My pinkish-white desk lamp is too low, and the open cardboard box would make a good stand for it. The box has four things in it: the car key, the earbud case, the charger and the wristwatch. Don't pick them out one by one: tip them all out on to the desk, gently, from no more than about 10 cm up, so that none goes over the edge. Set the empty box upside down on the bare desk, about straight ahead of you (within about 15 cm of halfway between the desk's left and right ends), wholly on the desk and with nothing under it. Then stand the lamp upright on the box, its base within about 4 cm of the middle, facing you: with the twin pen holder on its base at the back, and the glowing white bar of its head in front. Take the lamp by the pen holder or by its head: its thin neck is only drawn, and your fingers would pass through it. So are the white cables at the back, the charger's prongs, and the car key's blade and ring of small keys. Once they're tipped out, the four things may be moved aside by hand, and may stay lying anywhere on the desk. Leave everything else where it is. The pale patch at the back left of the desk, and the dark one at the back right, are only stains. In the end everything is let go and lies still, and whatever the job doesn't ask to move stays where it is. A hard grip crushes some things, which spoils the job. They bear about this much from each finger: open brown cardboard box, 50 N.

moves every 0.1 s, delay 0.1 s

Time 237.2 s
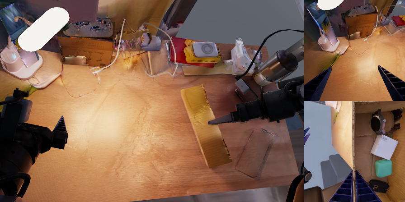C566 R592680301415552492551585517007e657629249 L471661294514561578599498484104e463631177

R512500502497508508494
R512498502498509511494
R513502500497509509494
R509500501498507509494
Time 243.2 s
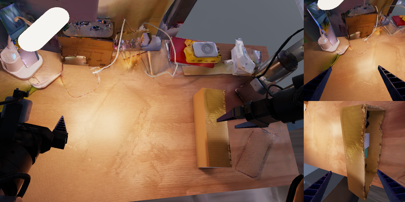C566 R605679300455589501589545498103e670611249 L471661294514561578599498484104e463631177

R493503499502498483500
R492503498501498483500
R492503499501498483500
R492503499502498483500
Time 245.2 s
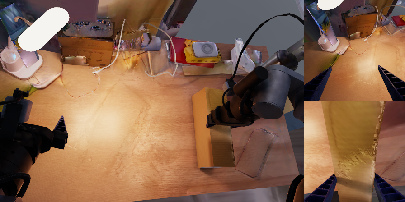C566 R605690301497600501600503502072e657608268 L471661294514561578599498484104e463631177

R518494503498501518490
R520497503498501518490
R520499503499501518490
R520500503499502518490
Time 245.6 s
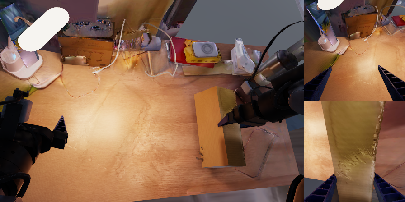C566 R612688301471596498596529503072e669603257 L471661294514561578599498484104e463631177

R519501503499502518490
R519503503499502517490
R518504502499502516490
R516504502499502516490
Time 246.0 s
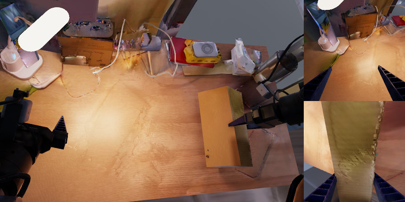C566 R619689301447585498585553503072e673604249 L471661294514561578599498484104e463631177

R515504502498502516490
R512501502498502516490
R509497503499502515490
R503487503499502515490
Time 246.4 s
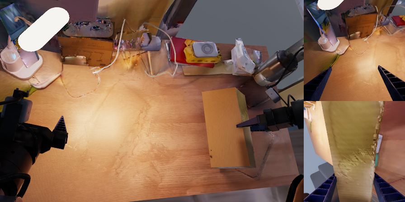C566 R624689301429570498570571501072e670611249 L471661294514561578599498484104e463631177

R497478503499501515490
R495480503500501512490
R495485503500501508490
R497492501500500504490
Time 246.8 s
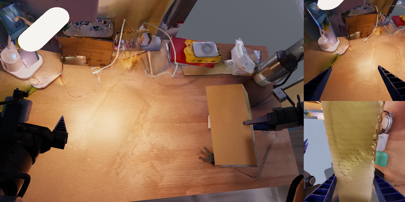C566 R624683301418557499557582500072e668614251 L471661294514561578599498484104e463631177

R498496501
R498498501
R498498501
R498499501
R498499501
hold
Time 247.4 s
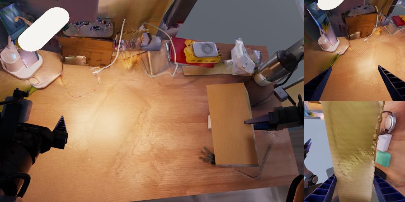C566 R623681301416555499555584500072e667614251 L471661294514561578599498484104e463631177

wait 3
R491501499500500501490
R481502498500499502490
R470503496499498503490
R466504496499498503490
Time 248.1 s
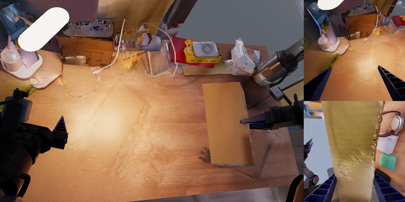C566 R618681302415553498553585501072e667616251 L471661294514561578599498484104e463631177

R464505494500498503490
R464506494500498503490
R464506494499498503490
R464505494499498503490
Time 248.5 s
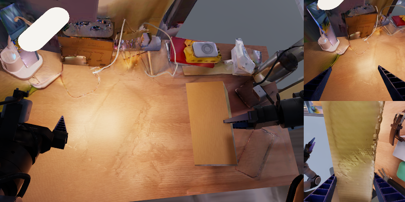C566 R604683301413549496549587502072e664620250 L471661294514561578599498484104e463631177

R478503496
R477503497500499502490
R470505498500499503490
R463505495499498504490
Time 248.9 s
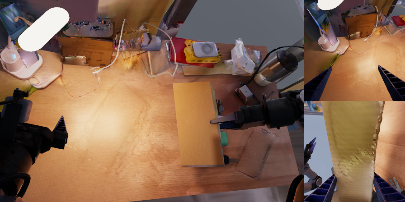C566 R592685300411545495545589502072e661623250 L471661294514561578599498484104e463631177

R465507496499499503490
R465508496500499503490
R467508495
R467509495500499502490
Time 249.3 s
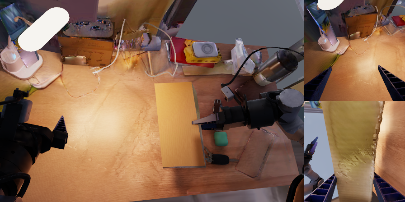C566 R578688299409541494541591503072e655629252 L471661294514561578599498484104e463631177

R466510495500498503490e478516502
R470510496
R471509498499500502490
R469511498499500502490
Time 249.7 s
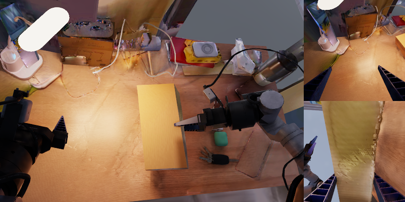C566 R565691298408538492537593503072e648635253 L471661294514561578599498484104e463631177

R472511496500499502490
R477512498500500502490
R478514498
R486513498
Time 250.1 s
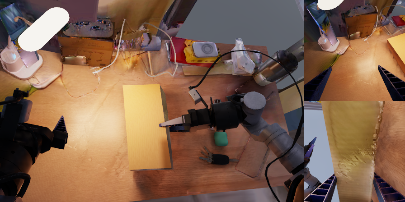C566 R554695298406534492534594503072e640638255 L471661294514561578599498484104e463631177

R495510500
R500506500500500499514
R500503499500499498510
R500502499500499497523
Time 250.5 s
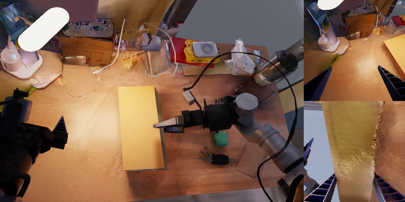C566 R551698298407535492534594503077e636639256 L471661294514561578599498484104e463631177

R500501500501500496515
R502504500501500495517
R504507499501500495509
R506510499501500494505
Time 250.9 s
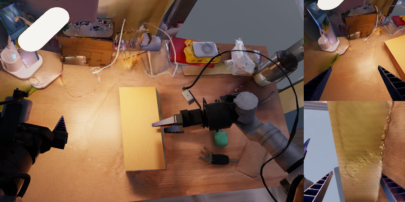C566 R551699298409540492539592503100e638638256 L471661294514561578599498484104e463631177

R508512500501500493500
R514510500501500494500
R518505501501500495500
R521498502500501496500
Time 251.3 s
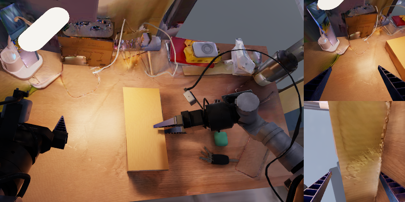C566 R555702298412547492547588504103e641637256 L471661294514561578599498484104e463631177

R521493502500502497500e515496492
R520476503500506498500e528493483
R519460502500509499500
R518451501501509500500
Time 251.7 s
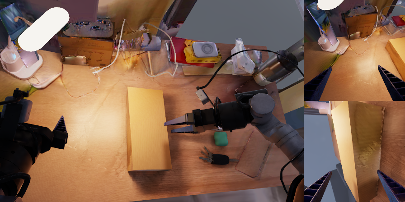C566 R563695299413550498550587500103e650634251 L471661294514561578599498484104e463631177

R516450500501510500500
R512461500501508500500
R508473498501505500500
R503488498
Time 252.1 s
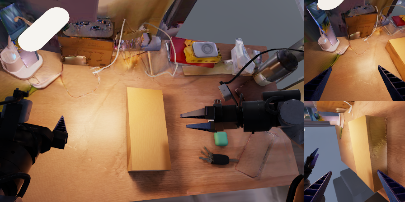C566 R570678300414550509550586495103e663626244 L471661294514561578599498484104e463631177

R501496499
hold
Re498504497
Re498504497
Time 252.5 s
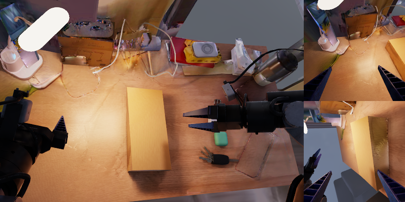C566 R570676300414550510550587494103e664625243 L471661294514561578599498484104e463631177

hold
hold
hold
hold
hold
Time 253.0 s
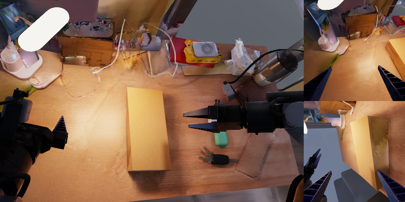C566 R570676300414550510550587494103e664625242 L471661294514561578599498484104e463631177

hold
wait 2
L498495506498502500500
L496489513497504499500
L490477526495508499500
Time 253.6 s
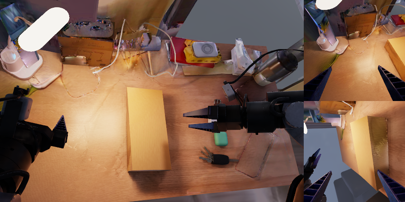C566 R570676300414550510550586494103e664625242 L471660296516562577598497481104e460629181

L487471534492511498500
L483467541492512498500
L483470541492512498500
L487481530495508499500
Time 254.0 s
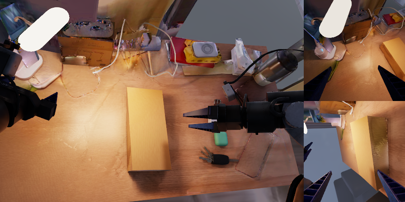C566 R570676300414550510550586494103e664625242 L468649309530570565594491466104e444620202

L491490519497504499500
L496496512496503499500
L495494513497503499500
L496494513498504499500
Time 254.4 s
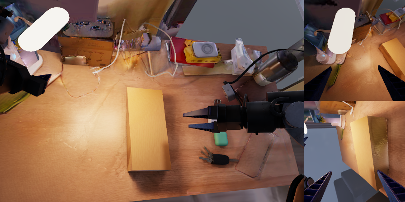C566 R570676300414550510550586494103e664625242 L465644317536573559591488460104e439612216

L495495513497504499500
L496495510498503499500
L496496510498502499500
L497497510498502500500
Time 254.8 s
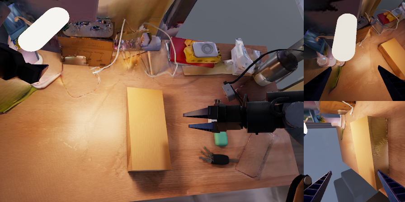C566 R570676300414550510550586494103e664625242 L463642322539574555588485456104e439609224

L497496511498502500500
L497497509498503499500
L497498508498502499500
L497498507498502500500
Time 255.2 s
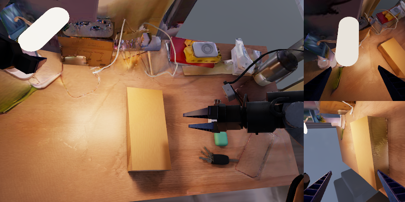C566 R570676300414550510550586494103e664625242 L462641325542575551587484453104e440607231

L498498507
L498497507499501499500
L498498505
L499499505499502499500
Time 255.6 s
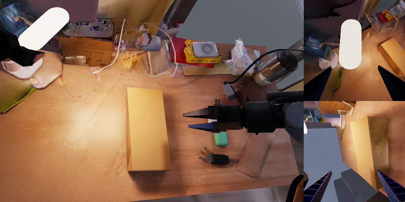C566 R570676300414550510550586494103e664625242 L461640328543576549586483452104e441605235

L500500504
L500499504
L500499503499501500500
L500499504
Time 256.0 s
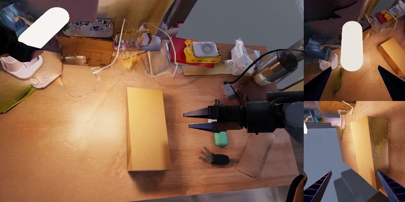C566 R570676300414550510550586494103e664625242 L461640330544576547585482450104e442604238

L499499505499501500500
L499500504499502499500
L499500504
L500500504499501499500
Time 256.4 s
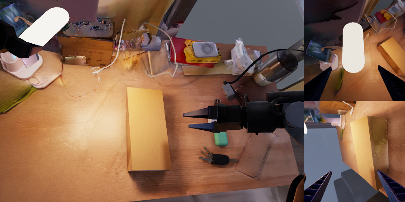C566 R570676300414550510550586494103e664625242 L460639331545577546584481449104e443603241

L500499505
L499499505499501500500
L499500502
hold
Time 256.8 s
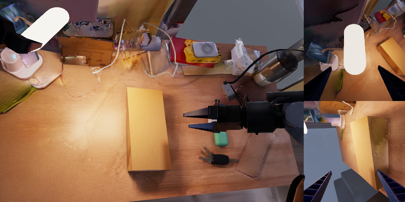C566 R570676300414550510550586494103e664625242 L460639333546577544583480448104e444602244

hold
hold
L503505503499500500495
L506509506499500500495
L508510507500500500483
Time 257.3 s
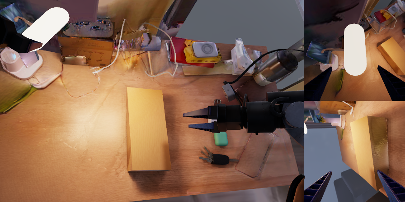C566 R570676300414550510550586494103e664625242 L461640334546577544583480448101e444602245

L507510507500500500485
L507511507500500500491
L507511507
L506509506
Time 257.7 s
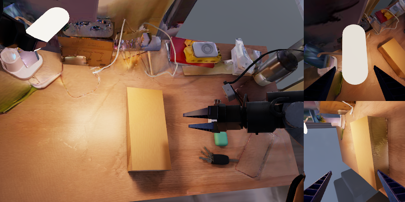C566 R570676300414550510550586494103e664625242 L464645336546577544583480448085e446604247

L506509506500501500492
L506510507500501500492
L506510506500500500495
L503505504
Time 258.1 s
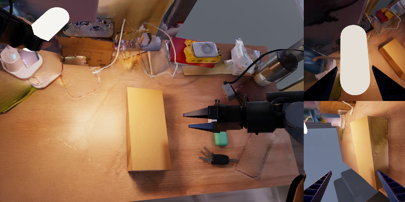C566 R570676300414550510550586494103e664625242 L466649339546577543583480447077e448606249

L501502502500500500460
L501501501500500500460
L501501501500500500460
L501502501500500500460
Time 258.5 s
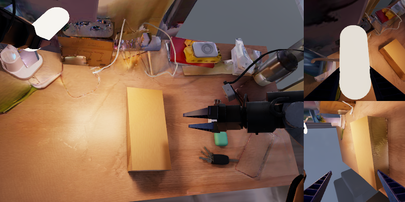C566 R570676300414550510550586494103e664625242 L467649339546577543583480447060e449606249

L501502501500500500460
L501502501500500500460
L501500501
L501498500
L500492499
L499487497
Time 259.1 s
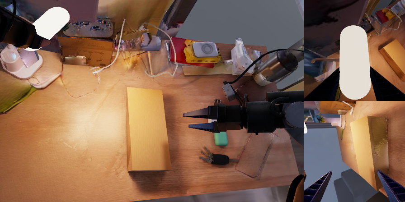C566 R570676300414550510550586494103e664625242 L467649339546578543583480448060e448606249

L497482494
L496478493
L496483493
L497488495
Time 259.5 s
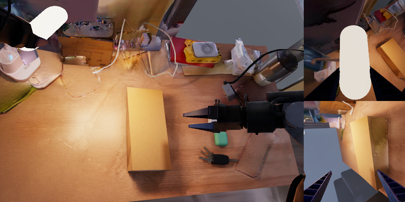C566 R570676300414550510550586494103e664625242 L466644336546578542583479448060e447604248

L498492499
L499494501
L499495502
L499495502
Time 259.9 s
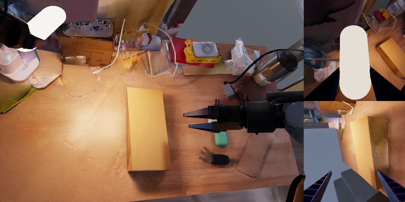C566 R570676300414550510550586494103e664625242 L465643335546578542583479448060e446604247

L499495502
L500495502
L500496502
L500498501
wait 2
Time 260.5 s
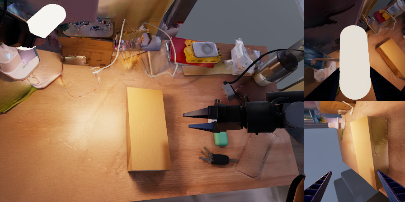C566 R570676300414550510550586494103e664625242 L465642336546577543583480448060e446604247

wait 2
L499498494
L498496489500501500490
L498497491
L498497491500502500490
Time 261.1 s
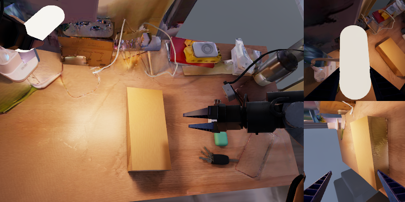C566 R570676300414550510550586494103e664625242 L465641333547577543582480447060e445603245

L498496488
L497496486499502501490
L498496485
L498495486500502500490
